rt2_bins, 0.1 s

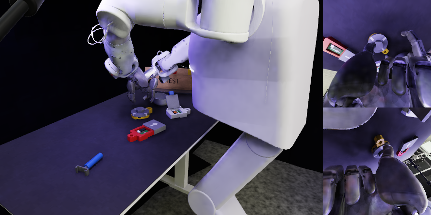R 516 -40 54, -13 31 -94, -92 -39 0, 92, tips -57 -46 199, -58 -152 199, -21 -78 99, -1 -80 94, 19 -83 88. L 480 22 85, 26 -3 -96, -10 -99 0, 53, tips -37 72 202, -35 136 202, -12 79 104, 7 80 96, 27 82 87. Camera -261 777 498, 57 -72 -40, -78 -62 0

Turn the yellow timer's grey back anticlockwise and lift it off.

0 128 128 128 128 128 128 0 128 128 128 128 128 128 128 128 128 128 128 128 128 128 128 128 127 128 128 128 128 106 128 128 128 128 128 128 128 128 128 128 128 128 128 128 128
